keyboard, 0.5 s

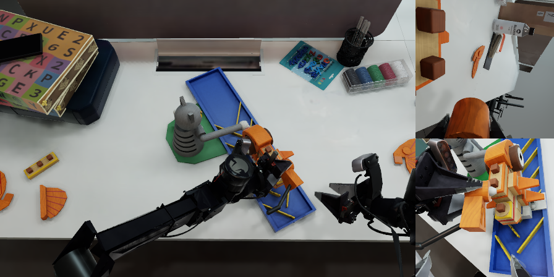R 246 726 252, -72 49 50, 70 53 49, 62. L 164 764 323, 81 37 45, 27 -93 27, 30. Camera 938, -2 88 47, 100 2 0

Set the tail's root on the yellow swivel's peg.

R> a59 r28 w18 k6 q5 j9 L> a57 r39 w10 i5 e1 l10 x30
